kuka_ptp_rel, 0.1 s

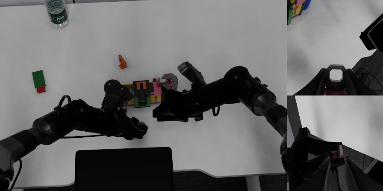R joints 20 90 -51 62 59 -14, 237 -45 174, -1 81 -59, -8 -59 -80, 18. L joints -39 87 -45 -57 29 39, 220 7 135, 15 -65 -74, -58 -67 46, 24. Camera -193 17 1144, 45 -2 -89, -5 -100 0

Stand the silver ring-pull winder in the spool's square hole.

R: PTP_REL {A1 -0.06, A2 0.10, A3 -0.14, A4 -0.02, A5 0.15, A6 0.03}
R: GRIP(16.8)
L: PTP_REL {A1 0.51, A2 -0.17, A3 0.41, A4 -3.07, A5 0.60, A6 4.79}
L: GRIP(12.1)
